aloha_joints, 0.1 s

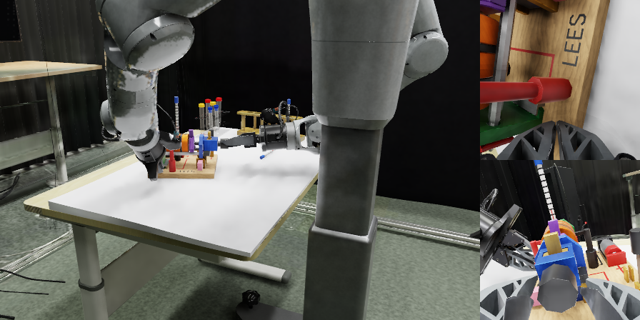R joints -117 -60 75 -80 42 -34 24, 340 -197 77, 89 45 -8, 42 -87 -26, 40. L joints 35 -73 9 -54 21 -18 -14, 475 -69 26, 23 -65 -73, -46 58 -67, 0. Camera -139 736 389, 41 -85 -32, -90 -43 0
[0.608, -1.275, 0.163, -0.937, 0.360, -0.306, -0.243, 0.00, -2.040, -1.045, 1.317, -1.403, 0.738, -0.601, 0.426, 0.51]

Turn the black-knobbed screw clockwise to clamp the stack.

[0.609, -1.277, 0.166, -0.937, 0.358, -0.305, -0.253, 0.00, -2.052, -1.060, 1.334, -1.421, 0.176, -0.716, 0.103, 0.52]
